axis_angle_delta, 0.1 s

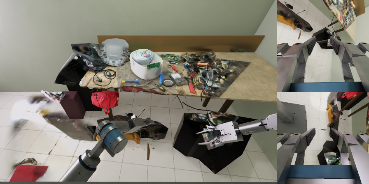R 421 -360 119, 27 40 -87, 96 -5 28, 47. L 478 -64 176, 50 -51 -70, 11 -76 64, 44. Base. Camera 51 0 834, 73 0 -68, 0 -100 0

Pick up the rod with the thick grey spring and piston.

right position: -0.1 0.0 -1.2; rotation: -0.24 0.90 0.37 0.2; gripper: 4.6
left position: 0.0 0.0 -1.2; rotation: -0.72 -0.56 -0.40 0.1; gripper: 4.4
base: 0.0 0.0 0.0
